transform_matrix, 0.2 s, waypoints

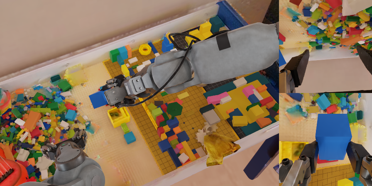R 608 61 105, 51 43 -74, 81 4 58, 42. L 530 222 123, 76 2 -64, -2 100 0, 71. Camera 65 198 952, 50 -23 -83, -42 -91 0
right matrix: -0.279 0.813 0.510 0.608 0.900 0.037 0.434 0.061 0.334 0.581 -0.743 0.105; gripper: 0.042
left matrix: -0.644 -0.020 0.765 0.530 -0.010 1.000 0.018 0.222 -0.765 0.004 -0.644 0.123; gripper: 0.071

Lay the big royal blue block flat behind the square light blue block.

right matrix: -0.395 0.783 0.481 0.587 0.893 0.204 0.402 0.059 0.216 0.588 -0.779 0.106; gripper: 0.000
left matrix: -0.645 -0.021 0.764 0.530 -0.010 1.000 0.018 0.222 -0.764 0.004 -0.645 0.123; gripper: 0.072
